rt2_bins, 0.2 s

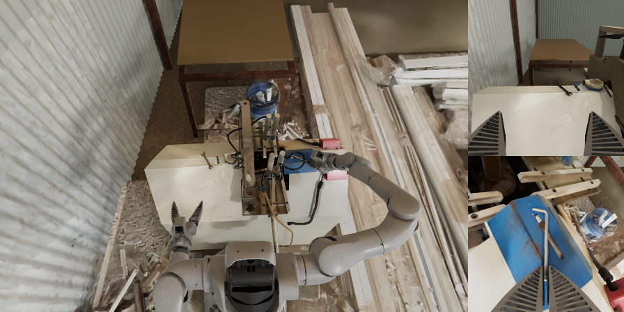R 586 -372 10, 47 28 -84, 83 -47 31, 5. L 338 254 120, 93 -2 -37, -1 -100 1, 117. Camera -101 31 1326, 49 0 -87, -3 -100 -2

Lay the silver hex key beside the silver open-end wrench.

0 128 128 135 128 128 121 253 128 128 128 128 128 128 6
